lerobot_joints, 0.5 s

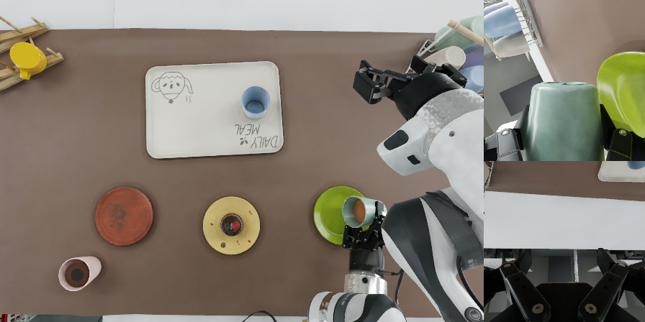R joints 28 -6 -15 -120 -19 162 -156, 674 -252 357, 74 8 -67, -9 100 2, 87. L joints -62 48 -19 -82 104 119 -12, 424 -319 81, 91 -22 -34, -23 42 -88, 68. Camera 443 -1 862, 12 -1 -99, 0 -100 1
{"right_j1.pos": 27.6, "right_j2.pos": -5.8, "right_j3.pos": -15.4, "right_j4.pos": -120.1, "right_j5.pos": -19.3, "right_j6.pos": 162.1, "right_j7.pos": -155.8, "right_grip.pos": 99, "left_j1.pos": -61.5, "left_j2.pos": 47.9, "left_j3.pos": -19.3, "left_j4.pos": -81.8, "left_j5.pos": 104.0, "left_j6.pos": 119.4, "left_j7.pos": -11.7, "left_grip.pos": 77}

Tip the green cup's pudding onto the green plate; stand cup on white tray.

{"right_j1.pos": 27.6, "right_j2.pos": -5.8, "right_j3.pos": -15.4, "right_j4.pos": -120.1, "right_j5.pos": -19.3, "right_j6.pos": 162.1, "right_j7.pos": -155.8, "right_grip.pos": 100, "left_j1.pos": -61.4, "left_j2.pos": 47.4, "left_j3.pos": -19.4, "left_j4.pos": -82.3, "left_j5.pos": 103.7, "left_j6.pos": 119.0, "left_j7.pos": -11.0, "left_grip.pos": 32}
